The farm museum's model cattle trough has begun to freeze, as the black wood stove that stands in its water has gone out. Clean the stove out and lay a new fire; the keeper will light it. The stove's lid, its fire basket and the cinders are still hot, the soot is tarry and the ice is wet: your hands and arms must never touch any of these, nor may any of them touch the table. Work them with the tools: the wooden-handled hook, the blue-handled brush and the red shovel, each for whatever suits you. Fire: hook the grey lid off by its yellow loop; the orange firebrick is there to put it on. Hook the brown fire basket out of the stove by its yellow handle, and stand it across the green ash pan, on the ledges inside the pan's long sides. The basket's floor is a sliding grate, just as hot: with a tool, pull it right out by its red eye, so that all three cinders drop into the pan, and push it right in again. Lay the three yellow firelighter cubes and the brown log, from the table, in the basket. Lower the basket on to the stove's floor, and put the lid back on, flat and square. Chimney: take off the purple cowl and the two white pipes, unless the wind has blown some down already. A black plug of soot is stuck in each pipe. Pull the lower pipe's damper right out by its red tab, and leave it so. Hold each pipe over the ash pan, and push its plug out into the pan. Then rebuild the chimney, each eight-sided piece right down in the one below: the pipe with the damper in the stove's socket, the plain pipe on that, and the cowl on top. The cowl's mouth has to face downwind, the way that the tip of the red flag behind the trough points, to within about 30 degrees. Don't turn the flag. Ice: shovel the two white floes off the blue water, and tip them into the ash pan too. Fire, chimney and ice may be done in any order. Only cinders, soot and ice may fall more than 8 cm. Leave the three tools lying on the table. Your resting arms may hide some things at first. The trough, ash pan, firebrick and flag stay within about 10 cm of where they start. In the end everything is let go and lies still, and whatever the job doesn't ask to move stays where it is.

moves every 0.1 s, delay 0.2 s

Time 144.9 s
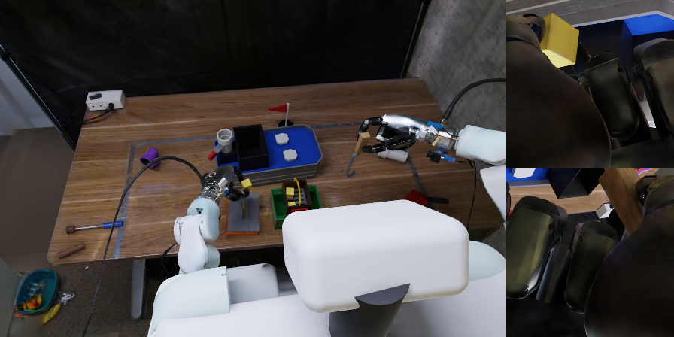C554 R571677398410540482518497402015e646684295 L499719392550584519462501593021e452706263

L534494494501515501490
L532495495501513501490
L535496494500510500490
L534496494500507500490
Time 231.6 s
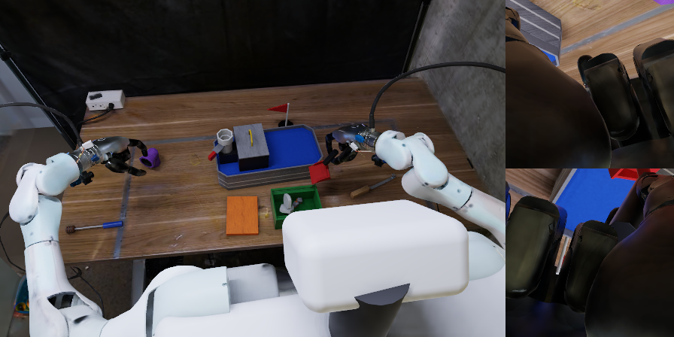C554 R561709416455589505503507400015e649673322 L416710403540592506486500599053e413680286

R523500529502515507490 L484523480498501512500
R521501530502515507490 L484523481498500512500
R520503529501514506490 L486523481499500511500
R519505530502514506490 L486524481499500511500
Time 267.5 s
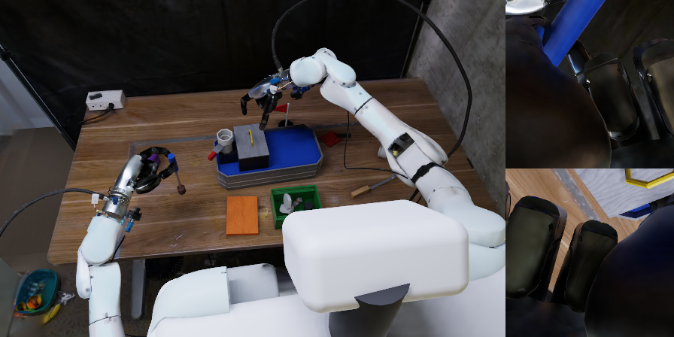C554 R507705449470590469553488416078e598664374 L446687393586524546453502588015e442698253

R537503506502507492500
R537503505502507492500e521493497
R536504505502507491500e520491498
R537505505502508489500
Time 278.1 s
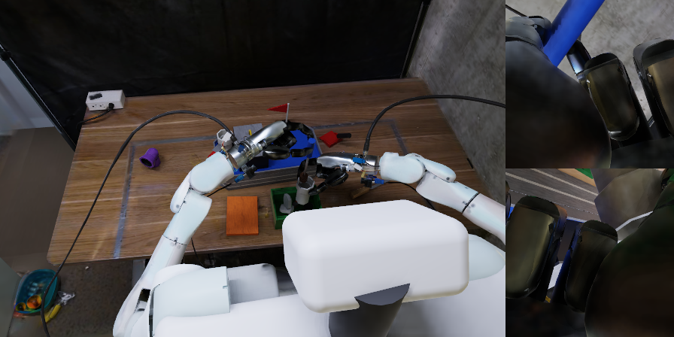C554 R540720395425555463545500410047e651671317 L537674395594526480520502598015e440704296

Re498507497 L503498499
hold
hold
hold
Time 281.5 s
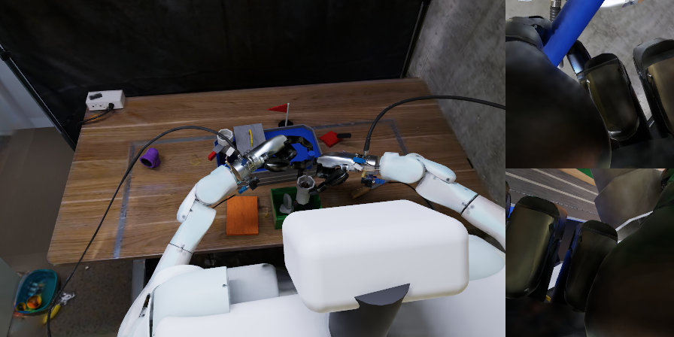C554 R540720395425555463544500410047e650673317 L538689395595524479521502598015e443706292

L500515500
L500516500
L500515500
L500510500
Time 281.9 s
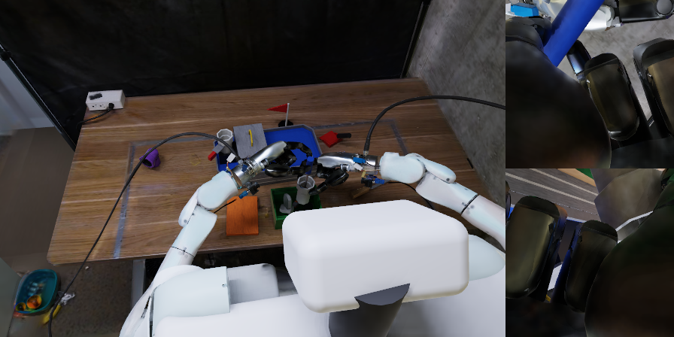C554 R540720395425555463544499410047e650673317 L539695395595523479521502598015e444706292

L499504500
L500492500
L499483500
L499473500
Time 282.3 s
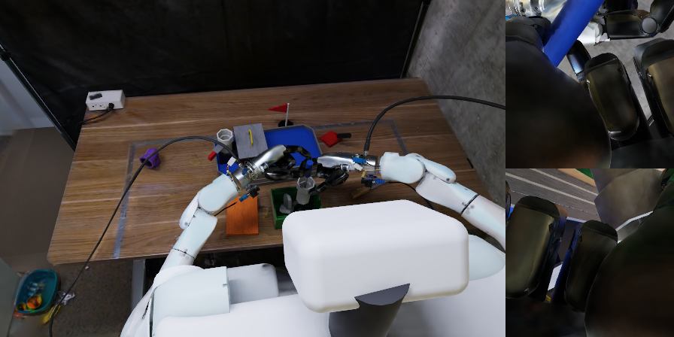C554 R540720395425555463544499410047e650673317 L539696395595523479521503598015e444706292

L498468500
L499462499
L499461499
L499461500
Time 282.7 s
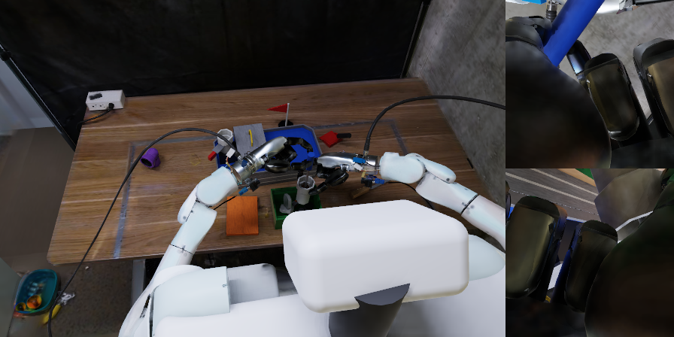C554 R540720395425555463545499410047e650673317 L539685395595523479521504598015e443706293

L499461500
L499475500e492495511
L499490500e494496506
hold
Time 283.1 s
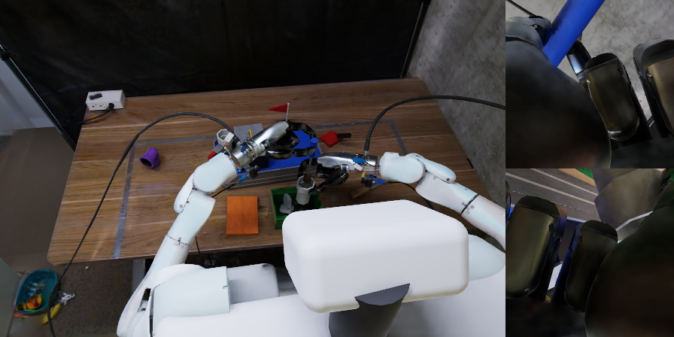C554 R540720395425555463544499410047e650673317 L539671395595523479521503598015e441705297

hold
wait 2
L488500492500499508490
L476500484501497515490
L471503483503496516490
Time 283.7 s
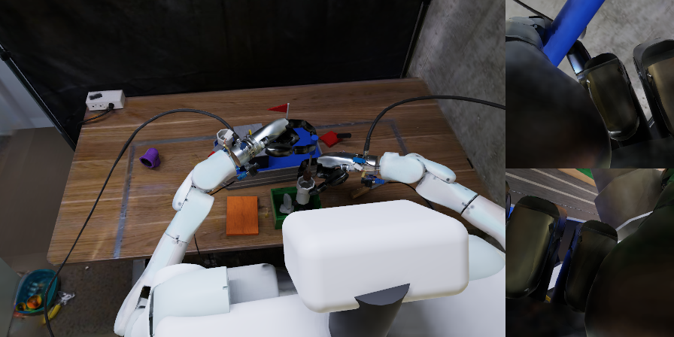C554 R540720395425555463544499410047e650673317 L535673393593530480519505598015e436701296

L471511486503496516490
R491490507501501502490e495509502 L474517491502496513490
R483481514502503503490e492513506 L478516494501497511490
R480477515502503503490 L483515495500498509490
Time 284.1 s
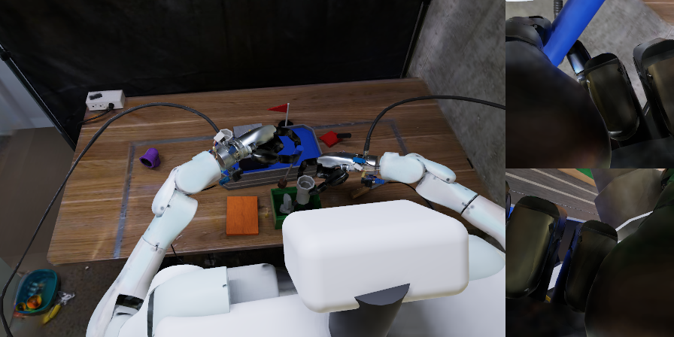C554 R538718397424554464543500410047e649674318 L525677389586549486513505599015e427696291

R478477515502502503490 L485514497501498508490
R476477517502503504490 L485515497501498509490
R475475518502503504490 L485516497501498510490
R482482512502502502490 L490510498500499507490
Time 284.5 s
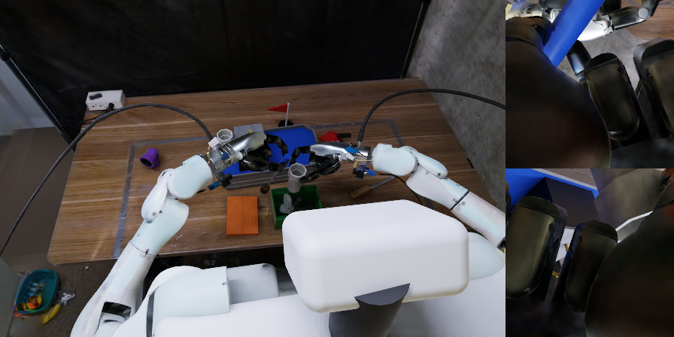C554 R530710404420551469538504408047e646679321 L518683388579560489510505599015e423692287

R481483512502502502490 L487514497500499507490
R477482515502503503490 L481521498501498510490
R481484511502501503490 L486516498500498508490
R481484511502501503490 L486517497500499508490
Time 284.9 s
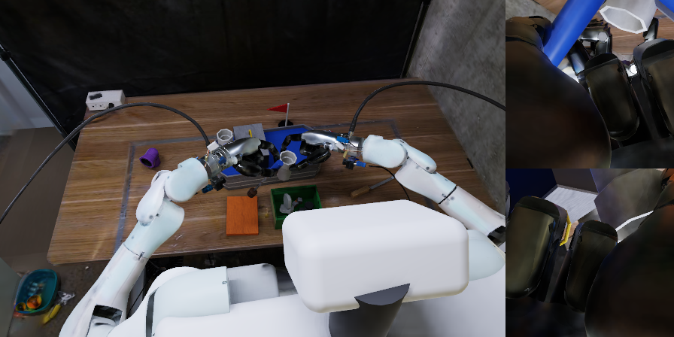C554 R523704410417549474534507406047e641682326 L512690387572569491506506600015e419688284

R478484516501503502490 L481522498501498512490
R473482518502503503490 L477527499500497514490
R470480518503503504490 L478527498500498514490
R470482519502503504490 L478527499500498513490
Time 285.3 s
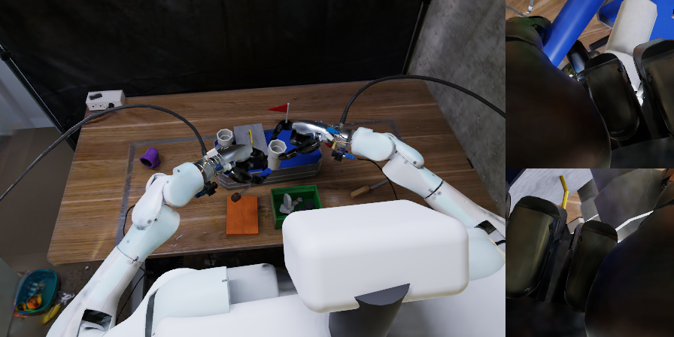C554 R514698416414547478529510405047e634686332 L504699387559581494502505600015e415683281

R470484518502503504490 L478527499500498513490
R470485519502503504490 L478526499500498514490e488481499
R469488518502503503490 L479526498499498514490
R469490519502503503490 L479526499499498514490
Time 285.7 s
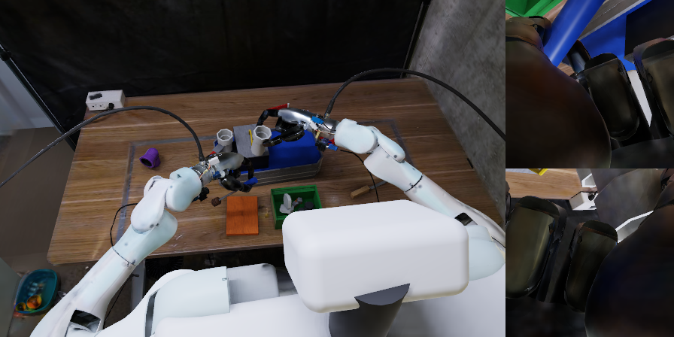C554 R504693423411543483524513404047e626690339 L496708388544590497498505600015e412678280

R468490518502503503490 L479527499500498513490
R467493519501503503490 L479526499500498513490
R466495518501503504490 L478527498499498513490
R467499518502503503490 L478526499499498514490
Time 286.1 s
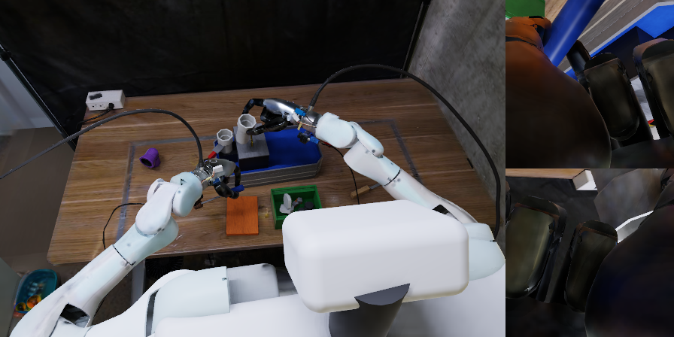C554 R493690431409540489519516403047e615692345 L486719388525597498493503600015e408672282

R467503517502502502490 L477525500499498515490
R479502510 L479525500499499514490e503508507
R492499502 L479525501500499513490e505513503
L478525501500498514490
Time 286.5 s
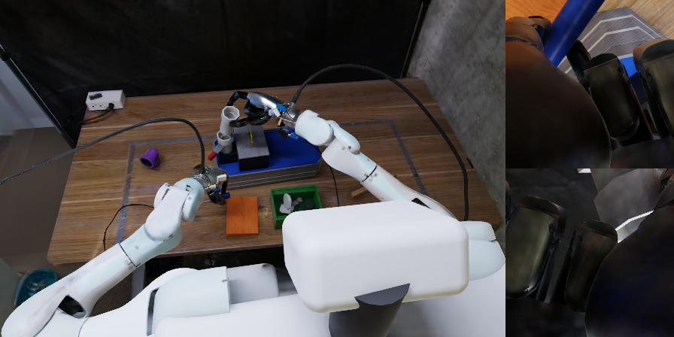C554 R481691437407537493515518403047e606693349 L475728389503600499490501599015e408670285

L477525500499497515490
L479525501499498513490
L478526502499498512490
L478528503499499507490
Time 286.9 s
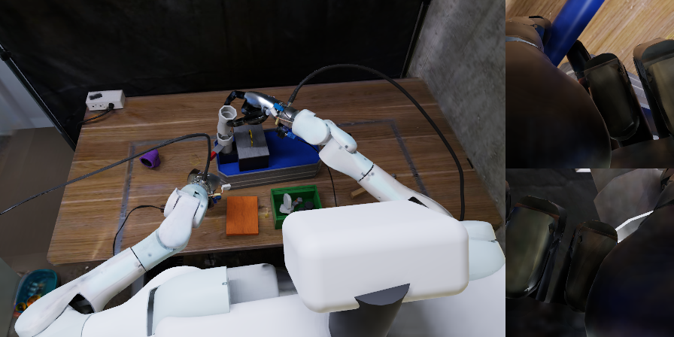C554 R481690437407537493515519403047e605693350 L465738390482598500487498599015e409674287

L481530503
L479528503
L481527502e504507493
L490522500e506510494
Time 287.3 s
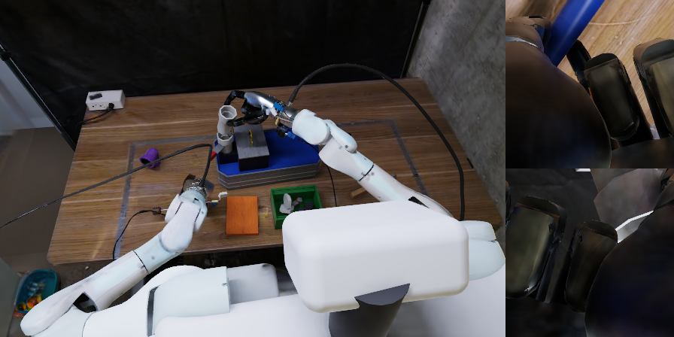C554 R481690437407537493515519403047e605693350 L456750392476597500487497599015e411676286

L496518499
L500516499
L500517499
L501510499
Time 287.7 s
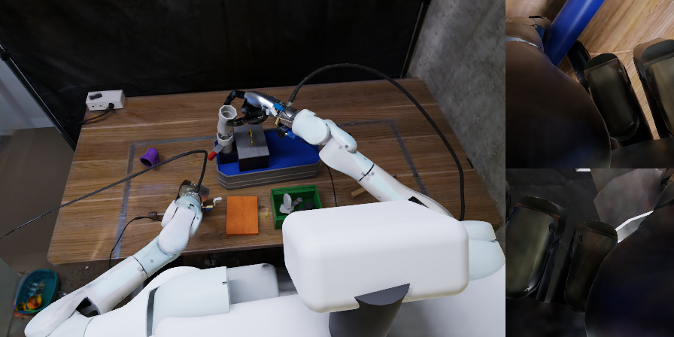C554 R481690437407537493515519403047e605693350 L454757393476597499486497599015e412678285

L500504499
L500501500500500500516
L500501500500500500516
L500501500500500500511
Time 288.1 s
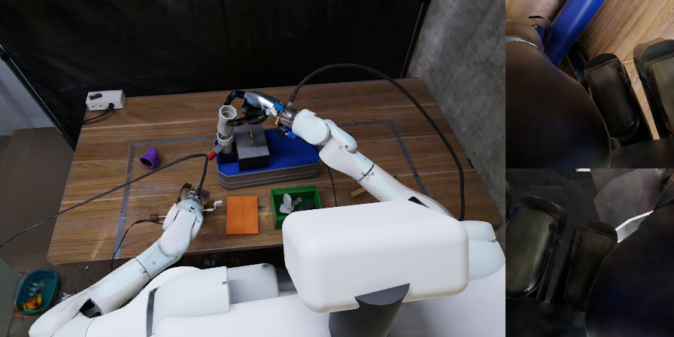C554 R481690437407537493515519403047e605693350 L454758392476597499486498599015e413679284

hold
hold
hold
hold
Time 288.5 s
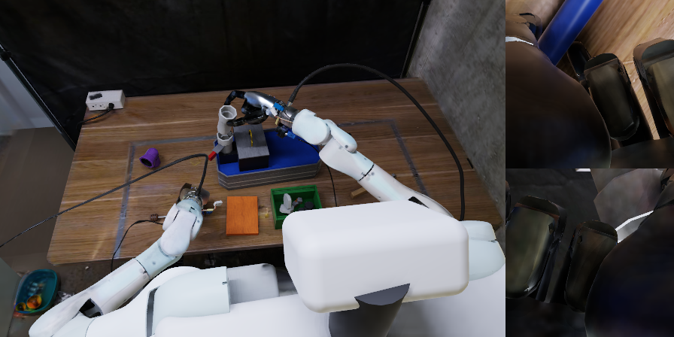C554 R481690437407537493515519403047e605693350 L454758392476597499486497599025e412679284

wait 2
L501495500
L501490500
L501484500500500500522
L501483501500500501522
L501484502501500501510
L501490502
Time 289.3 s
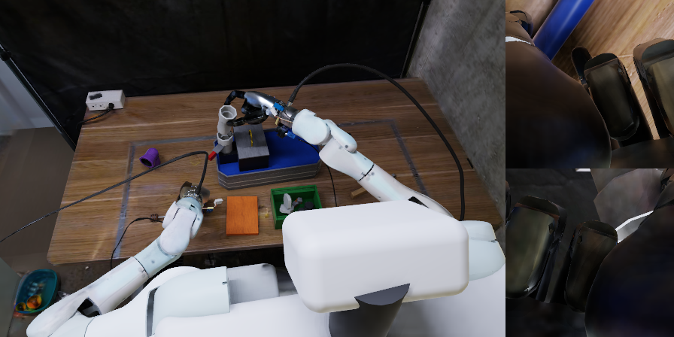C554 R481690437407537493515519403047e605693350 L455754392475597498486498599045e412678285

L500492501
L500492500
L500490501
L501490501
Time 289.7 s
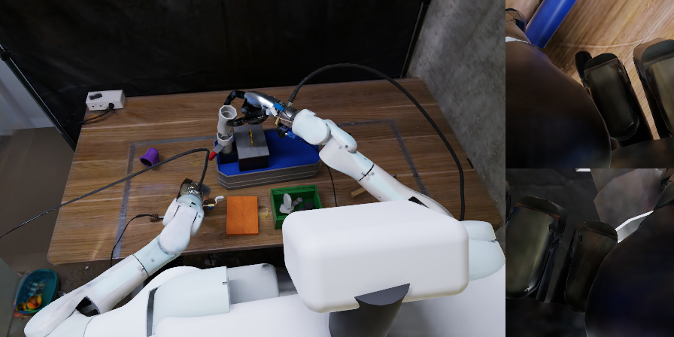C554 R481690437407537493515519403047e605693350 L455751392475597499486498599046e411677285

L501490501
L500491501
L500494501
L499497501
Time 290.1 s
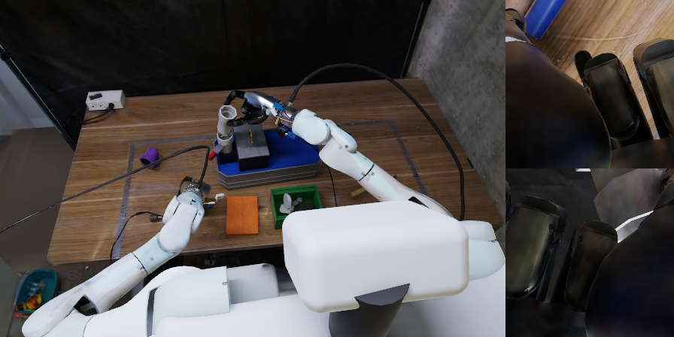C554 R481690437407537493515519403047e605693350 L456748392475597499486498599046e411676286

hold
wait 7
R498506500
R497511500500498500490
R498514501
